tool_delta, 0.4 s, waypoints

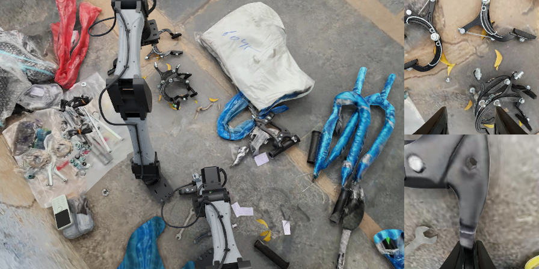R 9 1040 34, -16 99 -4, 94 16 30, 11. L -193 866 566, -5 99 15, 96 0 27, 39. Camera 1068, 0 96 27, 100 0 0

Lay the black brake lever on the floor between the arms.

R497499504501499499489 L501500500500501500501
